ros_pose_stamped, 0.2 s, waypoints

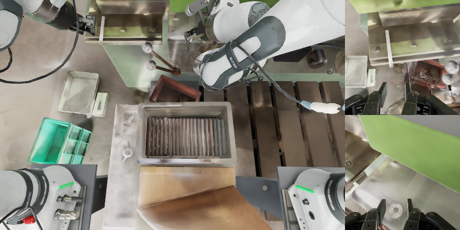R 574 -34 133, 56 37 -74, 55 -83 1, 40. L 468 302 261, 39 -4 -92, -12 -99 0, 34. Camera 62 23 723, 29 2 -96, 1 -100 -2
right_pose: {position: {x: 0.5741, y: -0.0338, z: 0.1328}, orientation: {x: -0.894, y: -0.269, z: -0.344, w: 0.101}}
right_gripper: {position: 0.0397}
left_pose: {position: {x: 0.4679, y: 0.3021, z: 0.2613}, orientation: {x: 0.978, y: -0.058, z: 0.201, w: 0.010}}
left_gripper: {position: 0.0344}

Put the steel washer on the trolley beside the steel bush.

right_pose: {position: {x: 0.5728, y: -0.0324, z: 0.1329}, orientation: {x: -0.894, y: -0.270, z: -0.344, w: 0.100}}
right_gripper: {position: 0.0394}
left_pose: {position: {x: 0.4681, y: 0.3021, z: 0.2614}, orientation: {x: 0.978, y: -0.058, z: 0.201, w: 0.010}}
left_gripper: {position: 0.0342}
